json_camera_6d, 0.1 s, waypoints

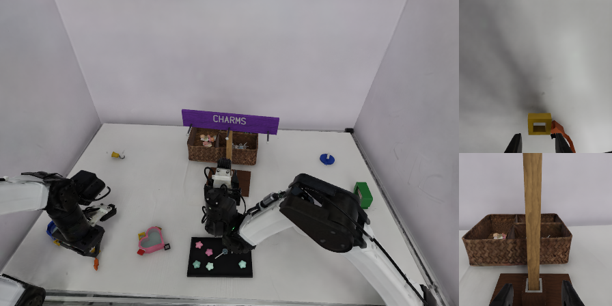R -9 64 788, 13 -66 74, 99 10 -8, 40. L -368 256 685, -3 76 65, 93 26 -26, 28. Camera 691, 2 -74 -67
{"right": {"position": [-0.009, 0.064, 0.788], "rotation": [0.020, -0.748, -0.664, 0.991, 0.101, -0.084], "gripper": 0.040}, "left": {"position": [-0.368, 0.256, 0.685], "rotation": [0.365, -0.598, 0.714, 0.930, 0.260, -0.258], "gripper": 0.028}}

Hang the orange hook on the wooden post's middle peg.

{"right": {"position": [-0.009, 0.064, 0.788], "rotation": [0.018, -0.749, -0.662, 0.992, 0.098, -0.084], "gripper": 0.040}, "left": {"position": [-0.366, 0.262, 0.695], "rotation": [0.381, -0.606, 0.698, 0.924, 0.269, -0.270], "gripper": 0.027}}
